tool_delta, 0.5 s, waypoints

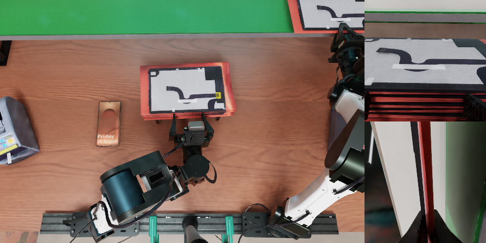R 470 658 520, 0 3 100, 0 100 -3, 7. L 22 771 281, -6 3 100, 100 2 6, 80. Camera 910, 0 94 33, 100 0 0

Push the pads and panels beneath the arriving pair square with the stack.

R500501500500500500493 L502505501498501500499
